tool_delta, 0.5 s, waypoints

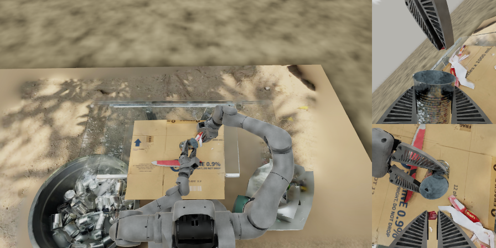R 112 1212 658, -24 97 4, -17 -8 98, 17. L 30 1266 648, 18 24 95, 68 67 -30, 70. Camera 1377, 0 84 54, 100 0 0

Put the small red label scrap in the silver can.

R533501495500503495497 L500500500500500500490
